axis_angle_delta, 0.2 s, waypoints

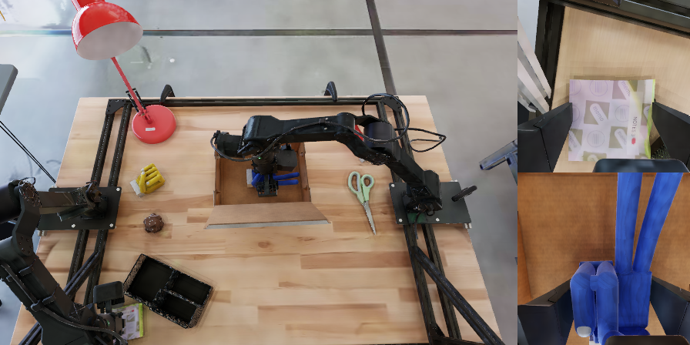R 84 -35 35, -1 -13 -99, -100 -3 2, 60. L -298 344 18, 0 15 -99, 98 20 3, 71. Camera -253 8 834, 40 -2 -92, -2 -100 1

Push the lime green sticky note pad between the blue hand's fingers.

right position: 0.0 0.1 1.6; rotation: 0.98 -0.19 -0.02 0.4; gripper: 2.0
left position: -0.2 -0.1 0.7; rotation: 0.16 0.41 0.90 1.8; gripper: 3.0
